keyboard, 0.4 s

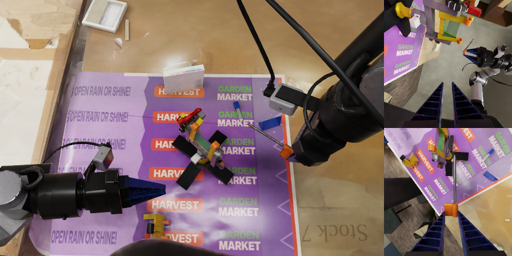R 196 587 165, -26 96 -5, 55 19 81, 27. L -64 647 104, 98 13 13, 8 -93 35, 19. Camera 862, 0 94 34, 100 0 0

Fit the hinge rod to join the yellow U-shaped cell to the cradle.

R> a39 r7 s13 k2 e2 j2 x27 L> r1 w2 i3 e4 j1
